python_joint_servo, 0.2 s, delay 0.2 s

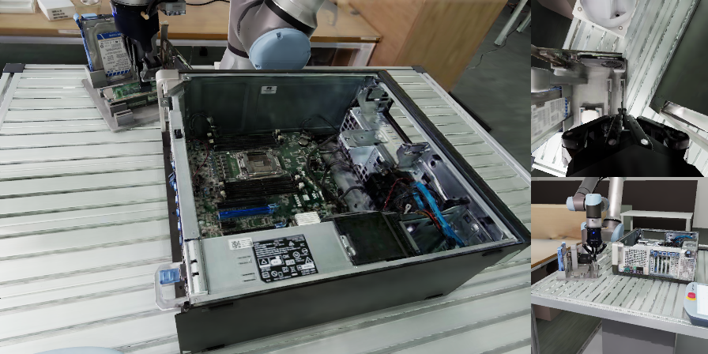R joints 4 -113 146 -123 -90 -18, 148 -256 86, 0 0 -100, 93 38 0, 2. Camera 768 -226 489, -62 28 -73, 25 96 15
arm.servo_j([0.068, -1.981, 2.540, -2.151, -1.577, -0.313])
arm.gripper.move(0.002)

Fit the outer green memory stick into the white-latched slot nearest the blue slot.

arm.servo_j([0.098, -2.117, 2.352, -1.823, -1.577, -0.269])
arm.gripper.move(0.000)
